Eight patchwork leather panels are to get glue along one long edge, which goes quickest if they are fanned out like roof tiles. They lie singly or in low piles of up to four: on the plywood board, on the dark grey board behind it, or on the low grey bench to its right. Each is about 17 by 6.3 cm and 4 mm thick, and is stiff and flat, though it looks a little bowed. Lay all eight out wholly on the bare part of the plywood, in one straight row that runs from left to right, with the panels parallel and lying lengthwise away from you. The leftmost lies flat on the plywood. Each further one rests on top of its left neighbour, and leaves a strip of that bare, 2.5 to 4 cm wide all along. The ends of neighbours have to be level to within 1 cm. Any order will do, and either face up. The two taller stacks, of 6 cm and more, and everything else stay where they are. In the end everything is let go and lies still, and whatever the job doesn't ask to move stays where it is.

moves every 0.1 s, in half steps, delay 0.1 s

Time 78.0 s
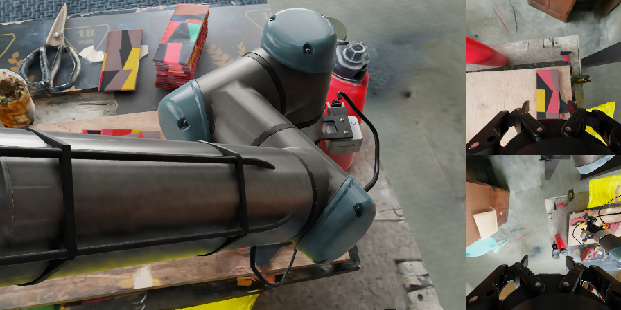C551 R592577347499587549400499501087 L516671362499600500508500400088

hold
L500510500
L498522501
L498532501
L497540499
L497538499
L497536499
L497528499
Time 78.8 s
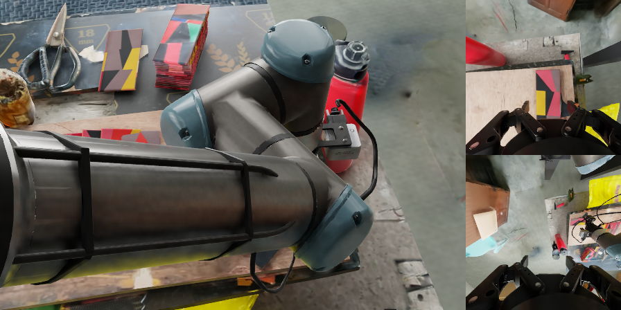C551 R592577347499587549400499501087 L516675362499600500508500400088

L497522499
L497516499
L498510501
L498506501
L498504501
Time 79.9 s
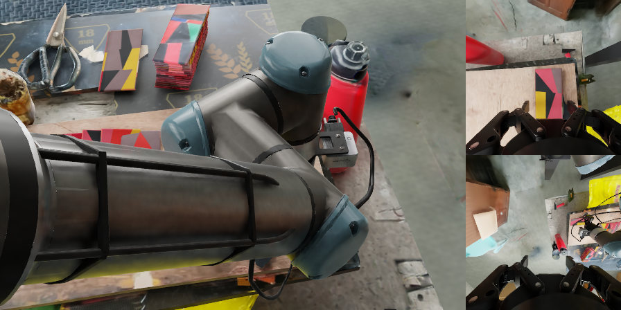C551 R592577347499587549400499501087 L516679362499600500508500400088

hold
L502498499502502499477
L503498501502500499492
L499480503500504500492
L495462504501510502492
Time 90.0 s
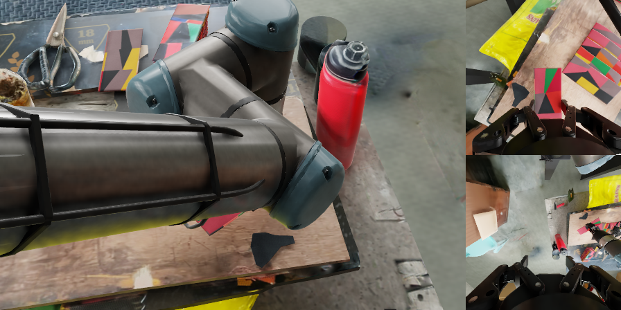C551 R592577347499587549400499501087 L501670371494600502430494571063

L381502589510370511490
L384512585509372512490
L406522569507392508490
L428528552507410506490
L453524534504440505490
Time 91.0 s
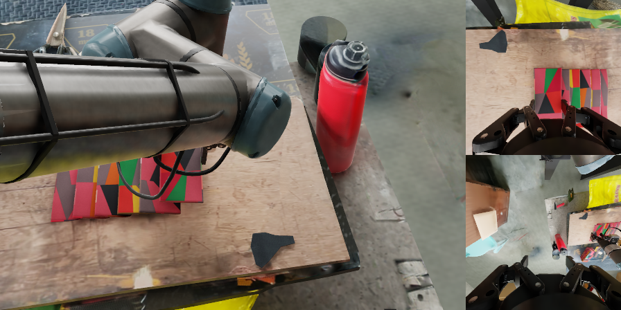C551 R592577347499587549400499501087 L479673387486599499401486493063

hold
hold
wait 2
L502510499
L502520499
L502528499
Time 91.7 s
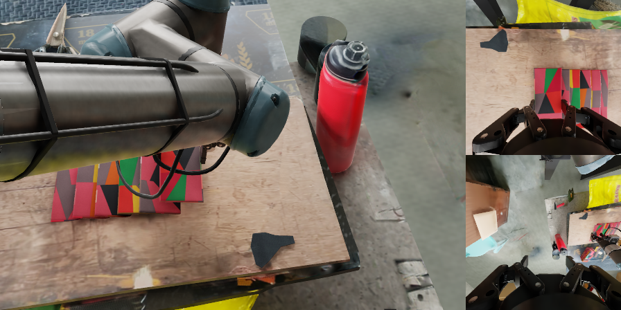C551 R592577347499587549400499501087 L479673387486599499401486492063

L502532499
L501528497
L501524497
L501516497
L501510497
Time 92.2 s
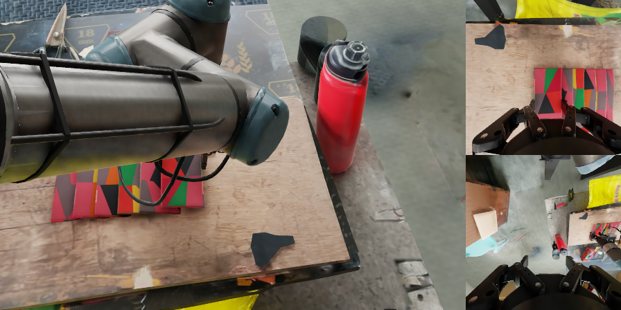C551 R592577347499587549400499501087 L479677387486599499401486492063

L501506497
hold
hold
hold
hold
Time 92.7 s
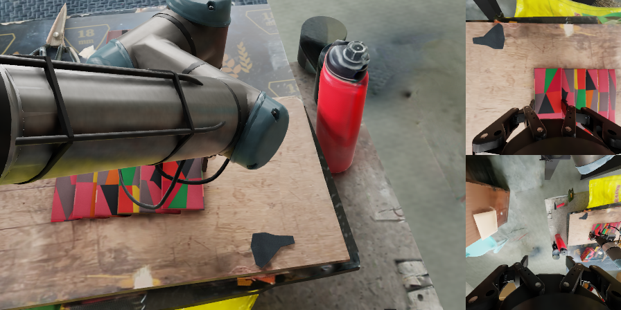C551 R592577347499587549400499501087 L479678387486599499401486492063

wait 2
L499498503501500502525
L499498503501500502525
L499480503500500500525
L501462502500500500525
L498422507500500500519
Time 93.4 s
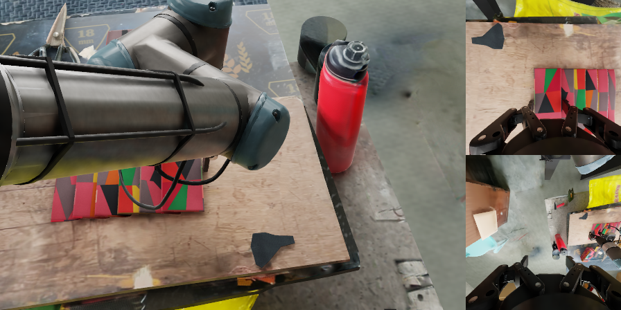C551 R592577347499587549400499501087 L479678387485599499401485492077

L497388514
L480366550501502497500
L465356585502502495500
L445382629502502493500
L432412663503502490500
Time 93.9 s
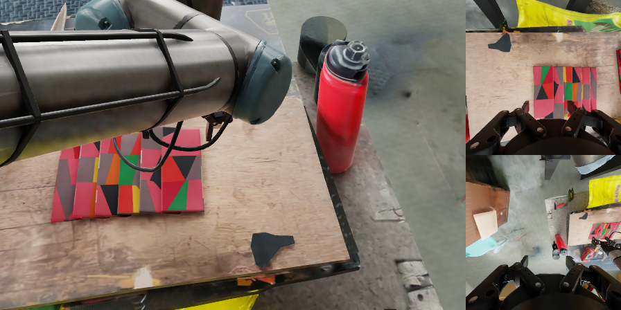C551 R592577347499587549400499501087 L478663392486599499401486493088

L422446687503504490500
L414472700503504490500
L410486708503504490500
L409494710503504490500
L408498713501504491500
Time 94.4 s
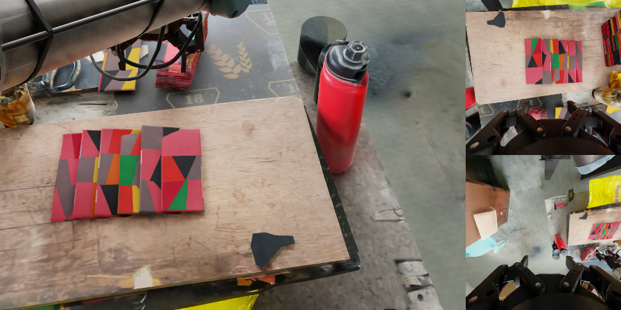C551 R592577347499587549400499501087 L467654420491600501401491494088

L408502713501504491500
L410524706501504491500
L413546696503502490500
L428578659504502492500
L442604621502502493500
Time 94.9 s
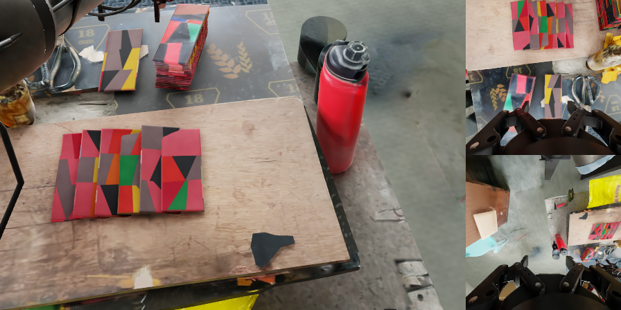C551 R592577347499587549400499501087 L454656451495600502400495496088

L461602578502502495500
L477594547
L486566526
L492542514
L496524506
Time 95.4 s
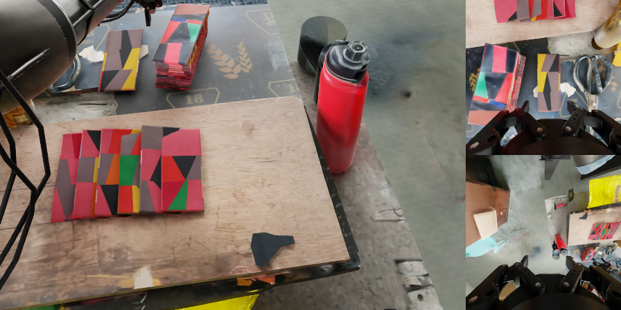C551 R592577347499587549400499501087 L449670463497600503400498497088

L497512503
L498506501
hold
hold
hold
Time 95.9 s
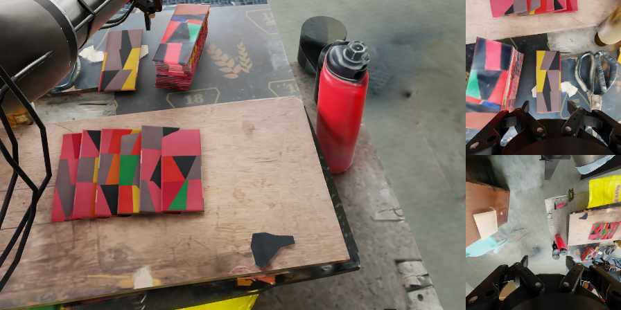C551 R592577347499587549400499501087 L448672464498600503400498497088

hold
L500496500
L500496500
L500496500
L501496502
L501496502
L501496502
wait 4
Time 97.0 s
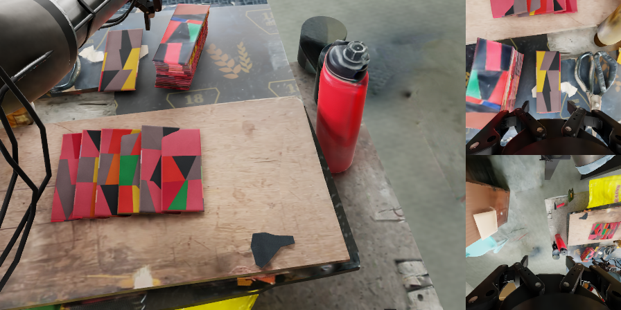C551 R592577347499587549400499501087 L448672464498600503400498497088

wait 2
L500512494
L499522485
L499536481
L499546479
L500544483
L500540489
L502528493
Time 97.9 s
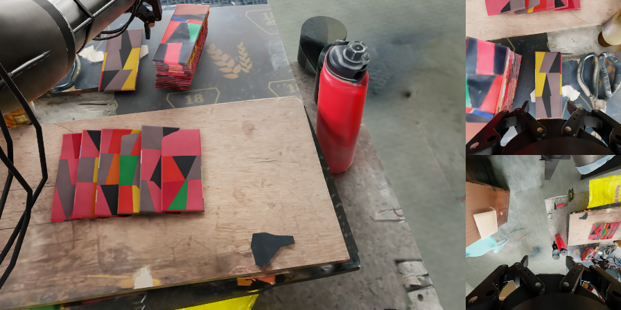C551 R592577347499587549400499501087 L448676462498600503400498497088

L500518496
L500514496
L500510496
L501510497
L501508497
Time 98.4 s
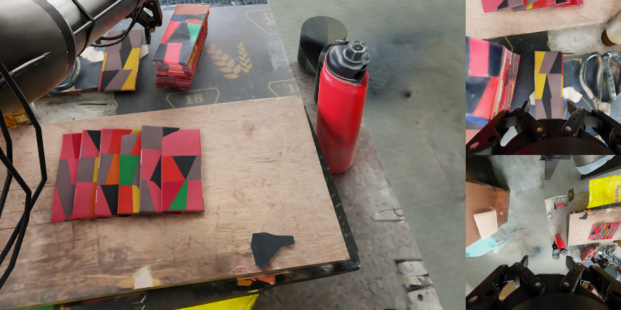C551 R592577347499587549400499501087 L448678461498600503400498497088

L501506497
L499506498
L499506498
hold
hold
hold
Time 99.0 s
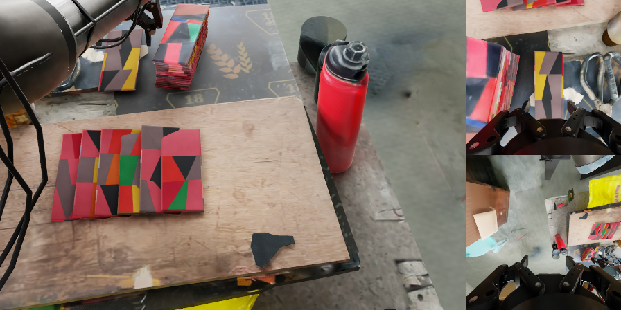C551 R592577347499587549400499501087 L448679461498600503400498497088

hold
hold
L500498500499500498465
L500498500499500498465
L500498500499500498465
hold
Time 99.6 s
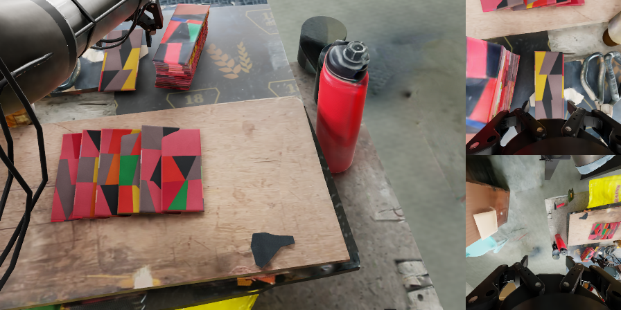C551 R592577347499587549400499501087 L448680461498600503400498497082

L498498501500500500477
L498498501500500500490
L500482500500500500491
L500466500500500500491
L505432496
L507400491
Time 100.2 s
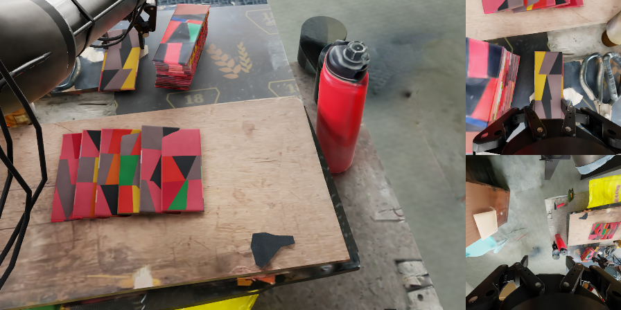C551 R592577347499587549400499501087 L448678461499600502400499497062

L526376461501500502490
L545362432501498504490
L569378393500498506490
L584398363498498507490
L597428341498498507490
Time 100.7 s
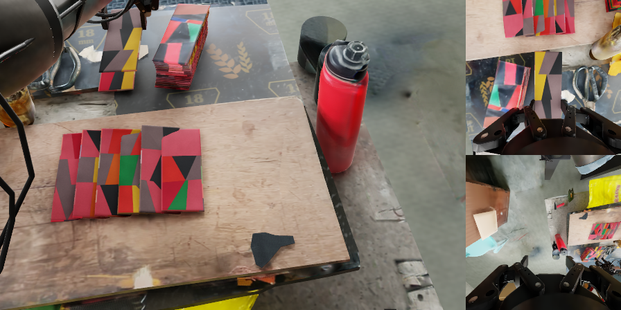C551 R592577347499587549400499501087 L452662454497600502400497497062

L605452327498496507490
L609472321498496507490
L611486316498496507490
L611502316499496509490
L611514314499496509490
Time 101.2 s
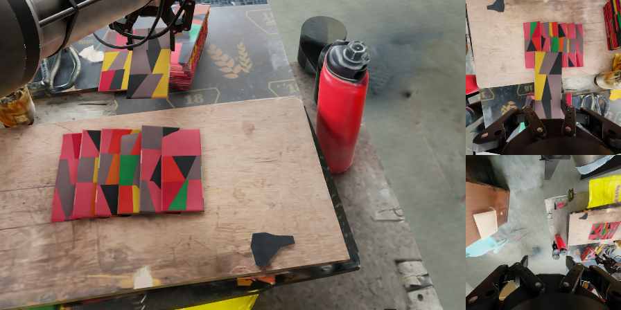C551 R592577347499587549400499501087 L468655429494600500400494495062

L604540325499496509490
L599562334498496507490
L577584367498498507490
L560600397500498506490
L539594432
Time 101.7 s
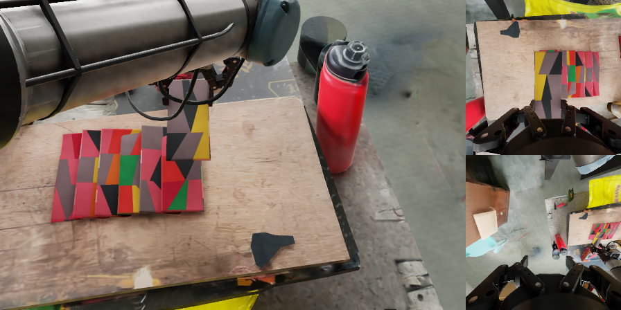C551 R592577347499587549400499501087 L483662404489599499401489493062

L523584459
L513560476
L506540487
L504522492
L503512497
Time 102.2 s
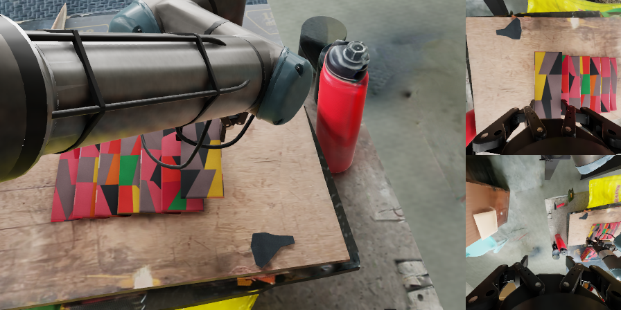C551 R592577347499587549400499501087 L487672397488599499401488492062

L501506497
hold
hold
hold
hold
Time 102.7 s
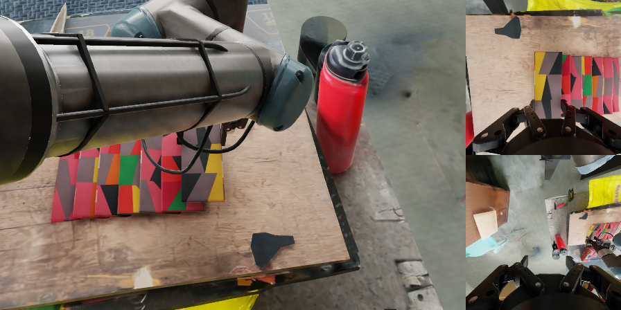C551 R592577347499587549400499501087 L487674397488599499401488492062

hold
L500508500
L500518500
L500524500
L500530500
L500526500
L500522500
L500516500
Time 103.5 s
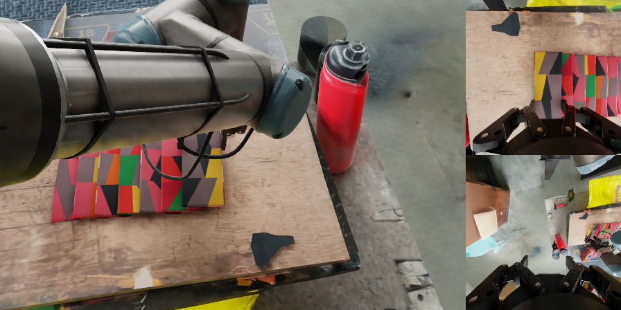C551 R592577347499587549400499501087 L487677397488599500401488492062

L500510500
L500506500
hold
hold
hold
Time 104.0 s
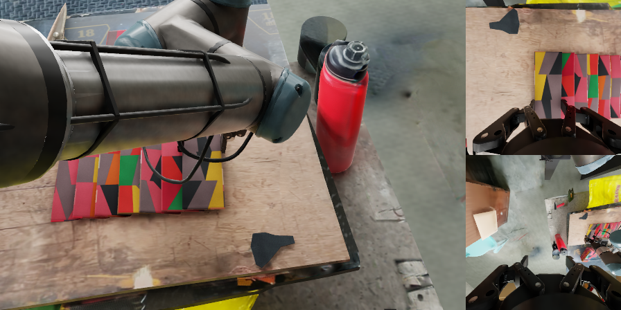C551 R592577347499587549400499501087 L487678397488599500401488492062

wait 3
L500498500498500501525
L500498500498500501525
L500482500498500501525
L501464502500500500525
L498432505500500500520
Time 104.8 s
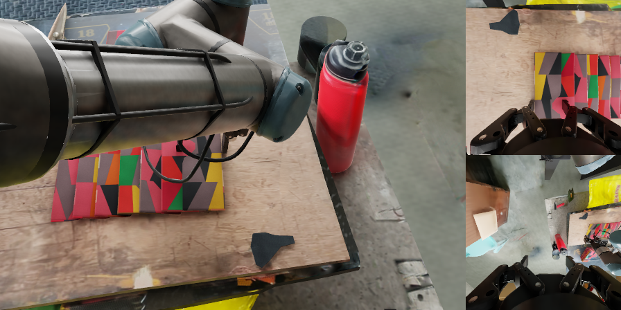C551 R592577347499587549400499501087 L487678397487599499401487493076

L495398510
L477374536
L461358561503500497500
L435378601502500495500
L414402630504500492500
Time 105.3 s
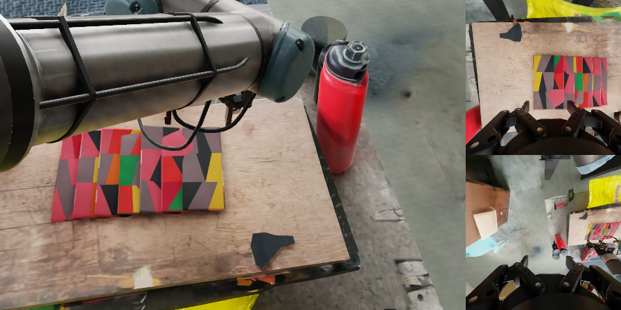C551 R592577347499587549400499501087 L485664400488599499401487493087

L399434653504500492500
L389464667504502492500
L383482675504502492500
L380492678504502492500
L378500679502502493500
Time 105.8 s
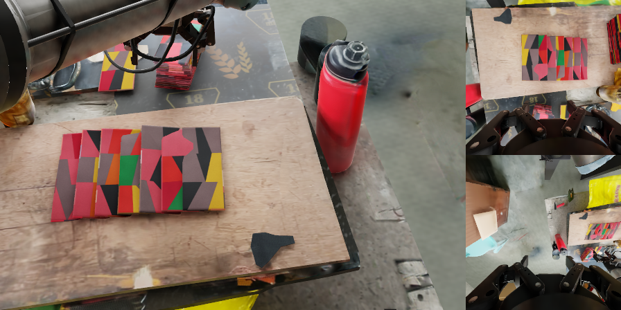C551 R592577347499587549400499501087 L471654423491600500401491493087

L377506680502502493500
L383534669502502493500
L391560660504502492500
L413588624504502492500
L436608592502500493500
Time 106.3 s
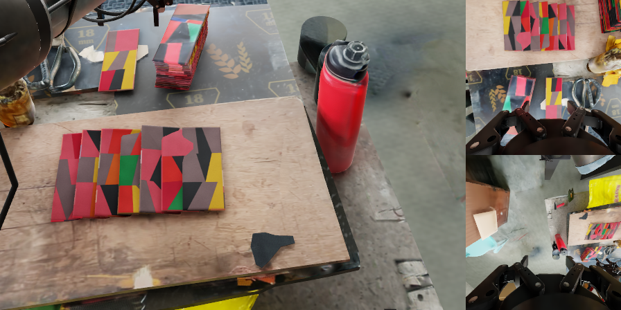C551 R592577347499587549400499501087 L454657449495600501400495494087

L459602558502500495500
L476590534
L487562517
L493538509
L495522504
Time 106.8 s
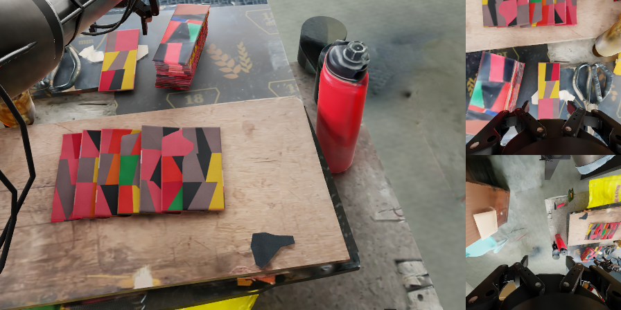C551 R592577347499587549400499501087 L447671458498600502400498494087

L496512501
L498506501
L498504501
hold
hold
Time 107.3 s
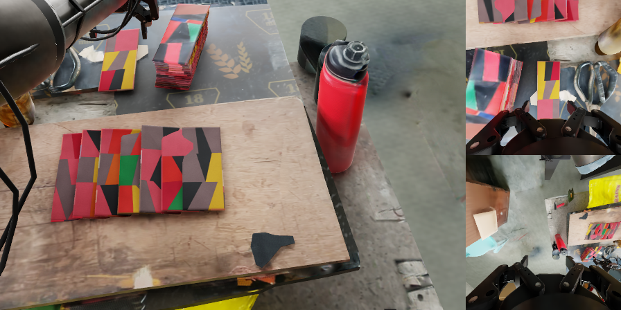C551 R592577347499587549400499501087 L447673458498600503400498494087

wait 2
L499510496
L500520494
L498530490499502498500
L498536490
L498536490
L497534491
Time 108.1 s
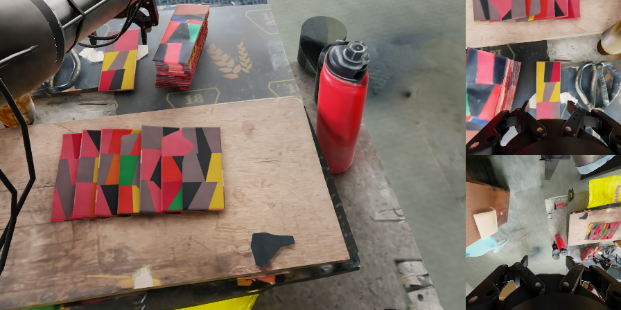C551 R592577347499587549400499501087 L447677457498600502400499495087

L497528492
L498522494
L499516496
L501510497
L501506497
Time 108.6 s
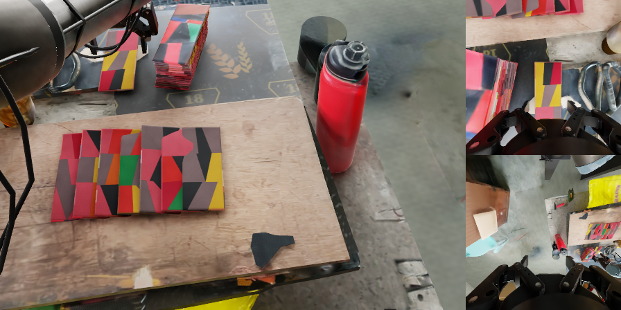C551 R592577347499587549400499501087 L446680456499600502400499495087

hold
hold
hold
hold
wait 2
L501498502500502500466
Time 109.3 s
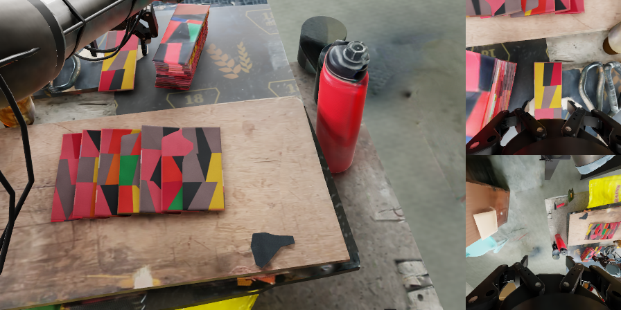C551 R592577347499587549400499501087 L446681456499600502400499495087

L501498502500502500466
L501498502501502502466
hold
L500498500500500500477
L498500501500500500491
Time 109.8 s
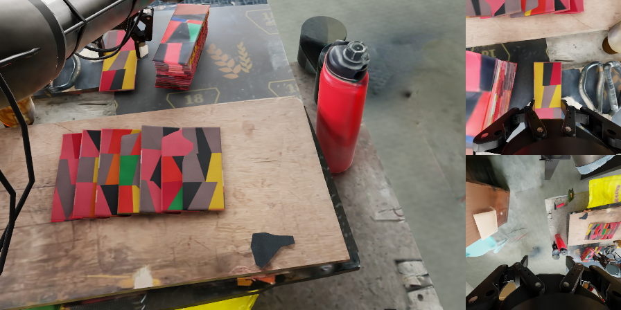C551 R592577347499587549400499501087 L446681456499600502400499496062

L498480501500500500491
L498462501500498500491
L502422495
L504384494
L527358464
L549342437500498504490
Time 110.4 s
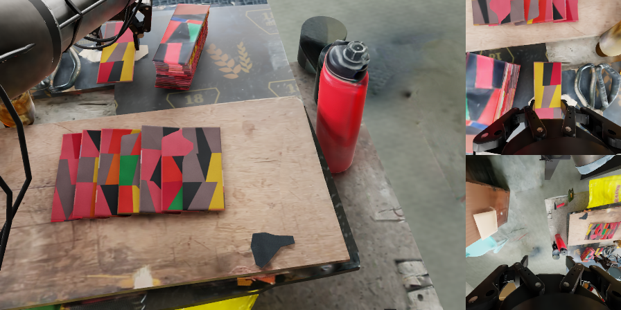C551 R592577347499587549400499501087 L447673455498600502400498495062

L579368396
L603400362498498507490
L620438339499498509490
L629466324499498509490
L635482318499498509490
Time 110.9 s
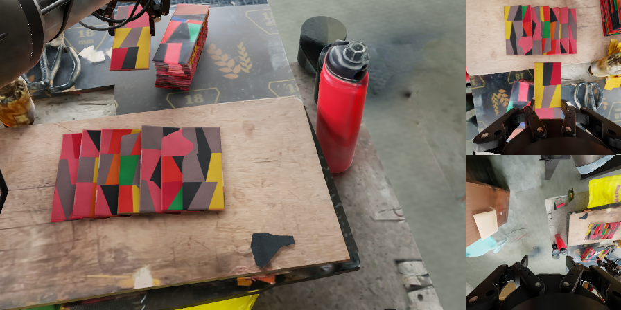C551 R592577347499587549400499501087 L459656440495600501400496495062

L637492315499498509490
L638498313497498510490
L638500313497496510490
L634526320497496510490
L628552327498496507490
